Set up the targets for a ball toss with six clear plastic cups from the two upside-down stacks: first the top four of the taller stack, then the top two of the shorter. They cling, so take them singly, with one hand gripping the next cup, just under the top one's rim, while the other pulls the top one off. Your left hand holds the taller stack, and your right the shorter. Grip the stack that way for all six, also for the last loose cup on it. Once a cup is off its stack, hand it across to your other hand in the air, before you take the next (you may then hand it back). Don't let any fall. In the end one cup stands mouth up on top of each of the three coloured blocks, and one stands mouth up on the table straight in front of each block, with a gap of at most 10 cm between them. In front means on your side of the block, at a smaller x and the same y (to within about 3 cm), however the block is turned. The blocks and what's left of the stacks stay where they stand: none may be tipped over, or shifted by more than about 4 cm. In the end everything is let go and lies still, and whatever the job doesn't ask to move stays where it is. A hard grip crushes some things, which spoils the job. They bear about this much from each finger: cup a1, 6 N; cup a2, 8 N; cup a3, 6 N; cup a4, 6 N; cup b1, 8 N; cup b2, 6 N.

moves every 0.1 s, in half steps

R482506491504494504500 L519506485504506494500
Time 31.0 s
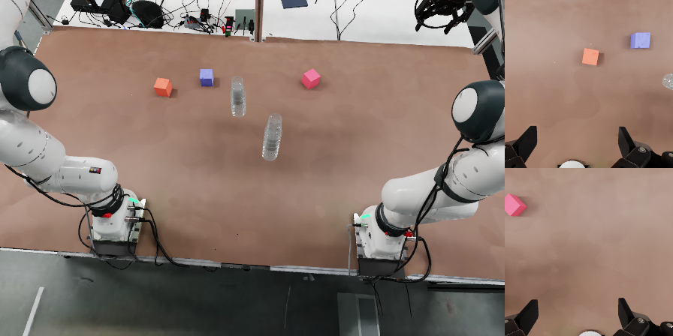C566 R648659443498600490599501489090e635609333 L387655457502600493600498498090e372607345

R463514482508486508500 L537510470507512488500
R440520471515478511500 L560516453513520479500
R422524458521472517500 L573516432515524475500
R417522448521472517500 L570512420517524475500
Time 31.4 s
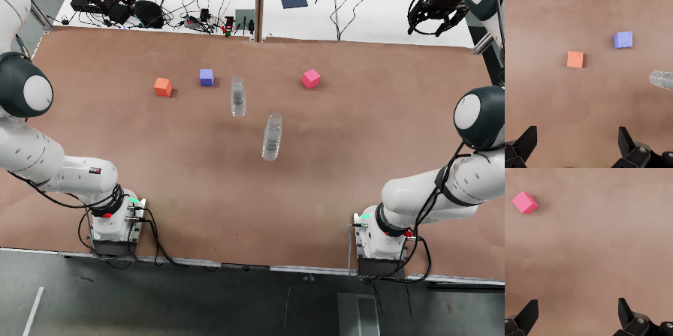C566 R641662442495600495600505498090e634607328 L396658454510599497599490489090e372606340

R417522440523472517500 L570512412519526473500
R415524438523472519500 L572514412519526473500
R419524442523472519500 L568516416519524473500
R419526444523472519500 L568518418519524473500
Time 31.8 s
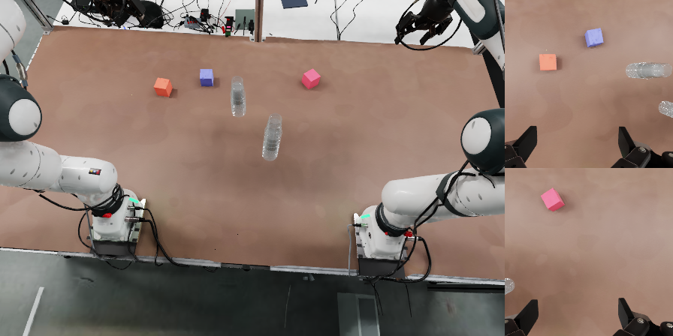C566 R630665436487599503598512513090e633606315 L407660445522597502595479476090e371605326

R417528446523470519500 L570520418519526471500
R419526448523472519500 L568518422519526473500
R417526448523472519500 L568518420519526471500
R417524446523472519500 L568516420519524471500
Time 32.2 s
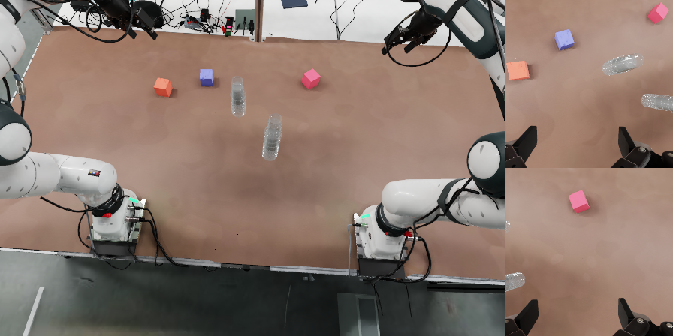C566 R619669431478597510594518528090e633606304 L418663436535594505587469462090e370606315

R419522448523472519500 L566514425519524471500
R419522448523472519500 L566512423519524471500
R419522448525472519500 L568512422521524471500
R421522450523472519500 L564510425521524471500
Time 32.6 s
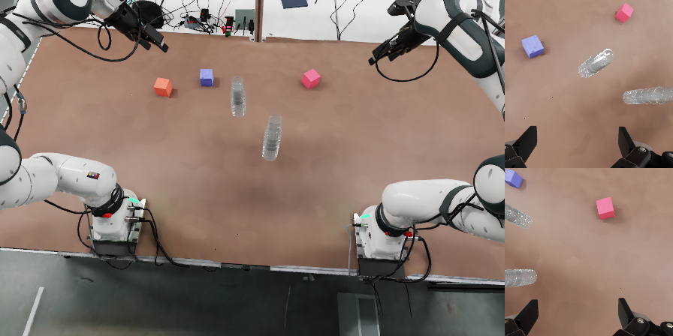C566 R607673425469594515588522543090e634607295 L429667427547588507578462450090e367607306

R421522450525472519500 L566510425521524471500
R419520448525472519500 L566510423520524469500
R423518450523472519500 L564510427519524471500
R421518448523472519500 L564510427519524471500
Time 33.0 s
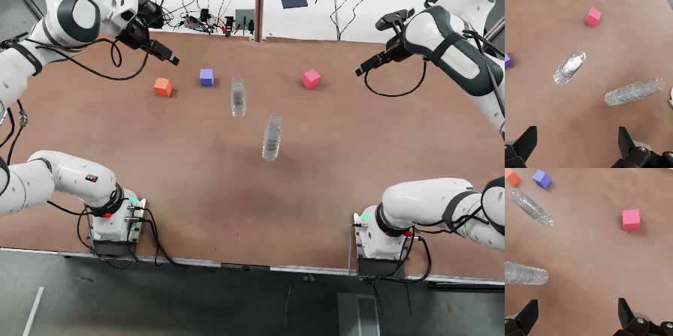C566 R596677419460590518579523557090e636609288 L440670418559580507565457437090e362610299

R421518450525472521500 L566510427518524469500
R425516452523474521500 L563508431518524469500
R423518450523472521500 L563514433520524469500
R421516448525470523500 L565518435520524469500
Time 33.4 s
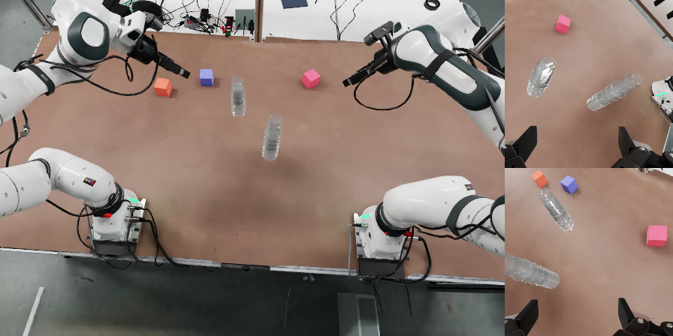C566 R584681414450584520567523570090e640611283 L451673410570571504550454427090e358611297

R430514453523474521500 L559516443519522471500
R427514452523472521500 L559522447519524471500
R425514450523472521500 L562524451518526469500
R430512453521474521500 L556524459517522471500
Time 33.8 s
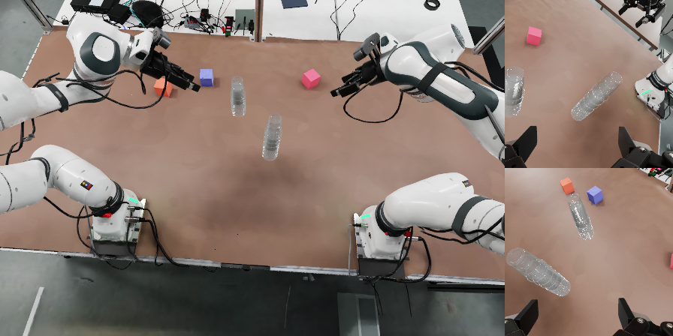C566 R573685408441578520555520581090e645612282 L461678402579561500534455417090e354611299

R427512452523474521500 L561534469517522471500
R425514450523472523500 L565544479517524471500
R432510453521474521500 L561546487517522473500
R432512453521474521500 L564556495515524475500
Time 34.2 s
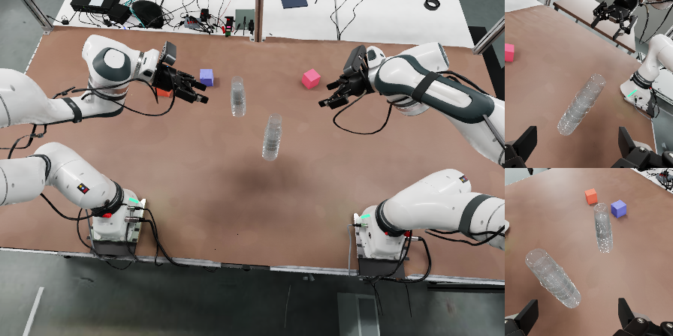C566 R561689402432571518541516590090e650613284 L469684397587549494518459411090e353609306

R430512453521472521500 L568560501517524473500
R434510459521474519500 L566556505515522475500
R432514459521474519500 L571558508515524473500
R428518464521474519500 L573558514515524473500
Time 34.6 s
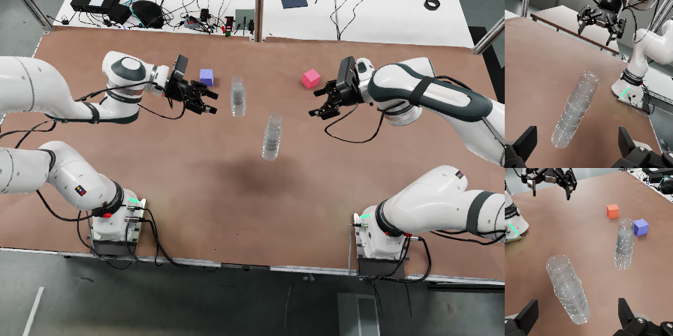C566 R551691395423563515526509596090e655612288 L477694395591540487502464407090e360606319

R428522468519474517500 L573556518515524471500
R437524473517478515500 L575562522515524471500
R443522479515480513500 L577566524515524471500
R449516483513484511500 L575566524515522473500
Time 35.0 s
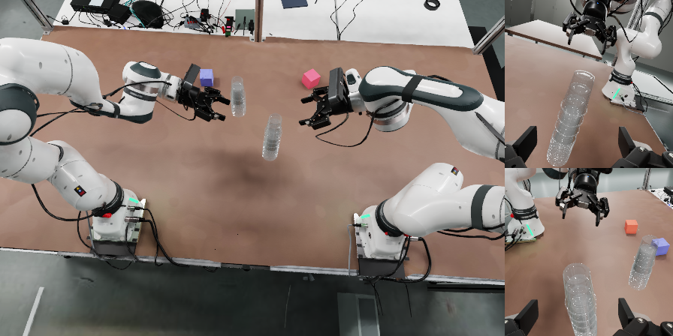C566 R542695389418556509513503599090e656611295 L485704395593529477485472405090e373606334

R464506494508490508500 L577568522515522471500
R476498503506496506500 L577570522517524471500
R487492511504500504500 L575566520517522471500
R491490510504502504500 L573566522515522471500
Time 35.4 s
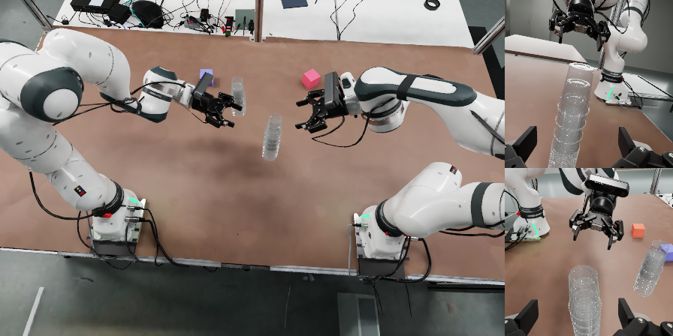C566 R539697388417555508509501600090e655610298 L494714395592520467470482406090e388611350

R493490510 L569562523515520471500
R490490508 L563554521513518473500
R492492506 L555544519511514477500
R494496504 L543526518507510484500
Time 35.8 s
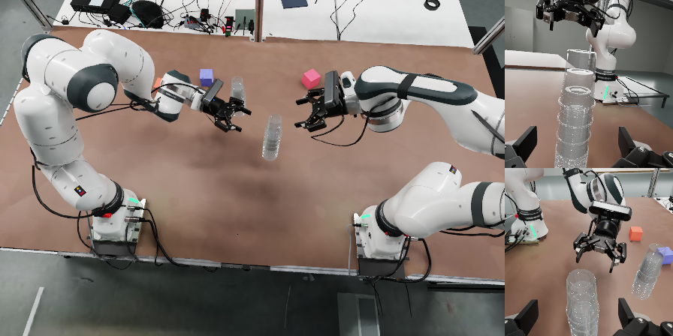C566 R538695389416554509510499599090e655610298 L502724397590513459460490409090e399620362

R496500504 L537516514505508484500
R498502502 L532508508505506486500
L528506507505506486500
L524506505505506486500
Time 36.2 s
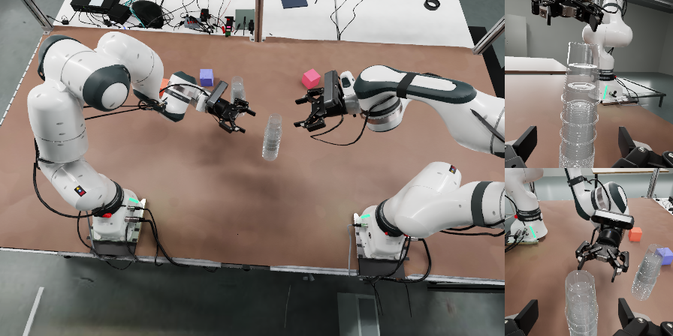C566 R538695389416553509510499599090e655610299 L505727397589511456456494410090e404624366

Re492500492 L522506505505506488500
Re492500492 L520508507503506488500
L520508505503506488500
L518506505503506488500
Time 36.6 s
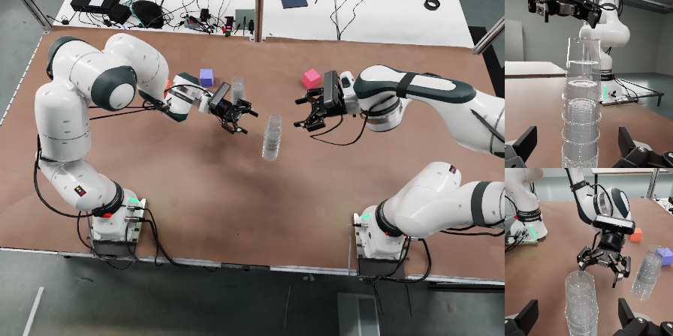C566 R538695389416553509510499599090e655610299 L507729398588509454454497411090e406627369

L514502503503504490500
L510498503502504492500
L506494504502502492500
L504490502500502492500
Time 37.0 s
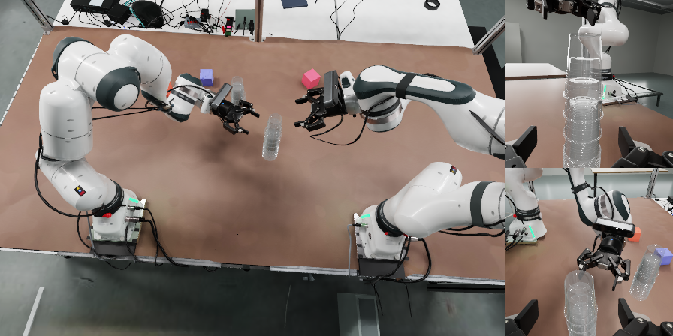C566 R538695389416554510511499599090e654610298 L508730398588508453453498412090e407629370

L502490502500502494500
L502490502500502494500
L502492502
L502496502
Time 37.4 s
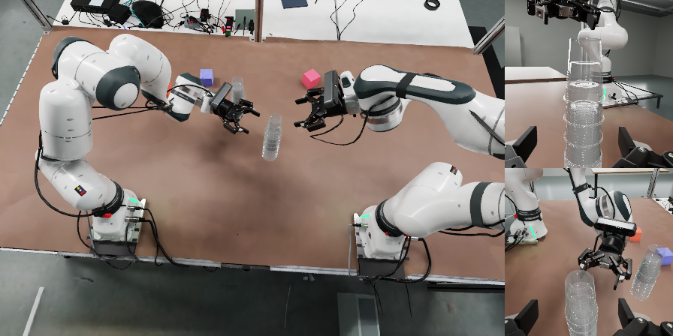C566 R538695389416553509510499599090e654610298 L509729398588506453453499412090e407629371

hold
hold
hold
hold
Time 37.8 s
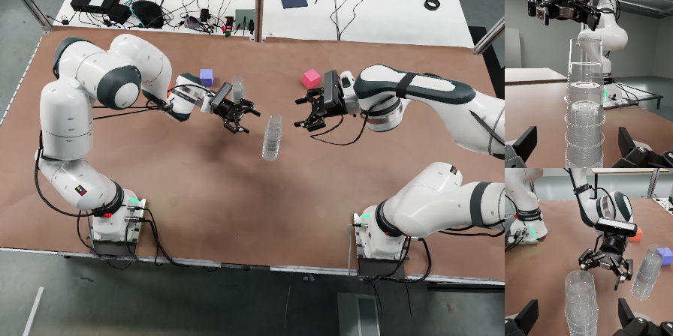C566 R538695389416553509510499599090e654610298 L509729399588505453453499412090e407630371

hold
hold
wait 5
R482510501 L517496485
R462522502 L537494472
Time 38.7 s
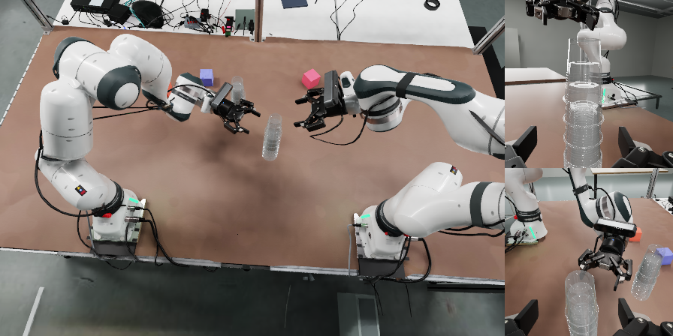C566 R537696389416553509511500599090e653609299 L510729397588505452452499412090e407630371

R442534503 L558494461
R434540505 L570498460
R434542509 L571500468502494502500
R445538513 L561502479500492502500
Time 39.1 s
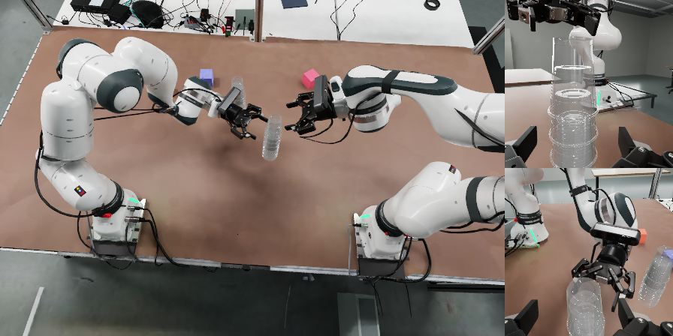C566 R530700388415552508510502599090e647607304 L517728390586505449449501414090e409630369

R455530512 L551504487500492502500
R465522512 L544504496498490500500
R470516509 L540506500498490500500
R476512509 L538506502498490500500
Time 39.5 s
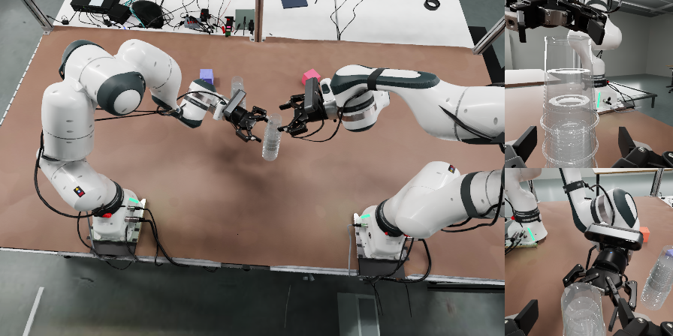C566 R524704389415552507510502599090e641606309 L522728388586505449449501414090e411630368

R478510507 L536508502498490502500
R480510507 L536508502498490502500
R480512505 L534508500498490502500
R482512505 L534508500498490502500
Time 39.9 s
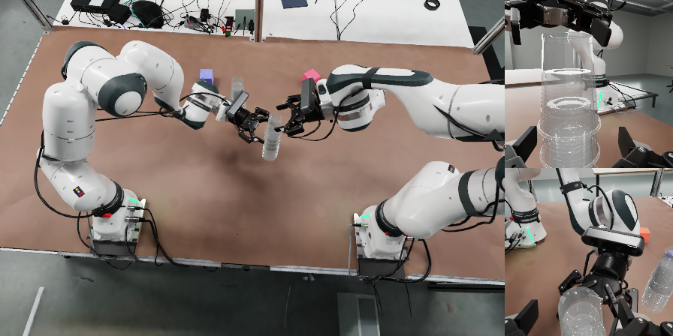C566 R522705389415552508510502599090e638606311 L524728386586506449449501414090e412630368

R486510505 L528508505498490502500
R490506504 L522508507496492500500
R494504504 L518506509496492500500
R496502504 L519506511496490500500e514504491
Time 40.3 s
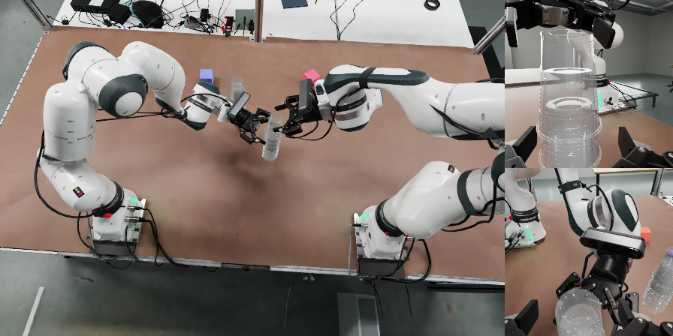C566 R521706390415552507510502599090e637606312 L525728386586506449449501414090e412631368

R496500502 L516504509496490500500e514504491
L516504509496492500500
L510506505498494502500
L506504506
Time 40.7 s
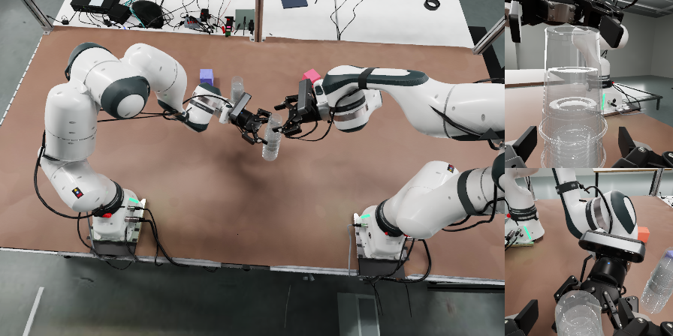C566 R520706390416553509510500599090e637606312 L527729386587505452452500412090e414631367

L502502506
L500500506
R502502504
hold
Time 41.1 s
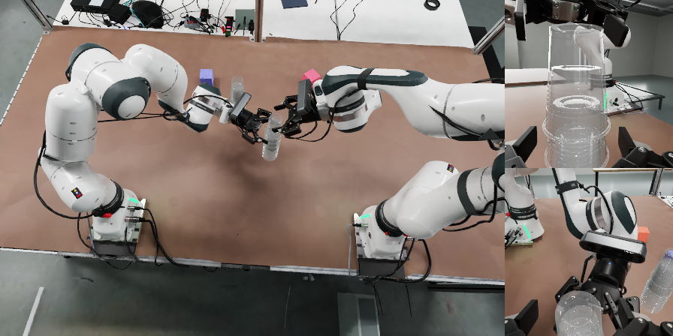C566 R520706390416554509510499599090e637606312 L527729387588506453453500412090e414631367

hold
hold
hold
hold
hold
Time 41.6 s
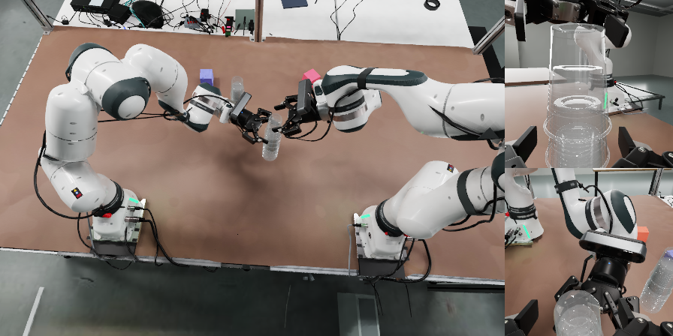C566 R520706390416554509510499599090e636606312 L528729387588506453453500412090e414631367

hold
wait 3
R500500496 L500498498
R500502496 L500498496
R500502496498498502464 L500498496500500500476
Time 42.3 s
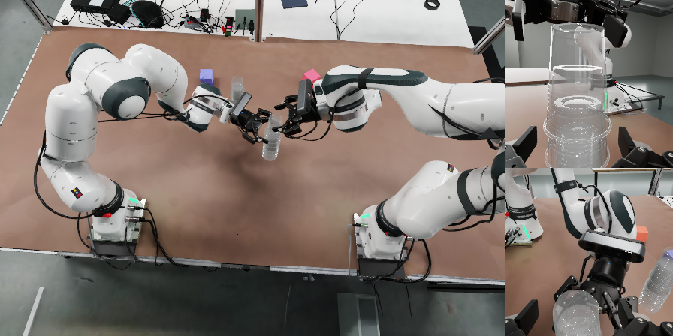C566 R521706390416554509511499599089e636606312 L528729387588506453453500412090e414631367

R500502496498498502464 L500498496500500500476
R500502496498498502465 L500498498500500500476
R500500496498498502481 L498498498500500500493
hold
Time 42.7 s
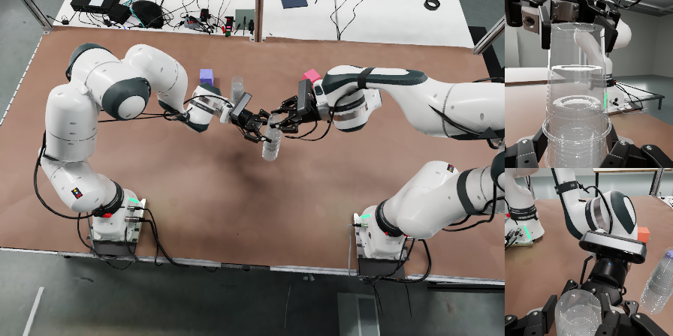C566 R520706390416553509510500599053e636606312 L528729387588506453453500412066e414631366

hold
hold
hold
hold
